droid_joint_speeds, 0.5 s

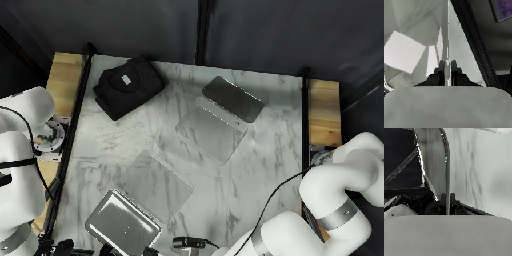R joints 42 50 -93 -91 50 -148, -360 89 73, 25 85 -45, -1 -47 -88, 6. L joints -61 34 -82 22 74 -224, -369 231 60, 56 -10 -82, -72 43 -55, 9. Camera -250 -28 1153, 30 2 -95, 11 -99 2

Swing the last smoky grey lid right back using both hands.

[0.01, 0.06, -0.08, 0.15, 0.05, -0.29, 0.99, -0.01, 0.05, -0.03, 0.02, 0.00, -0.02, 0.71]
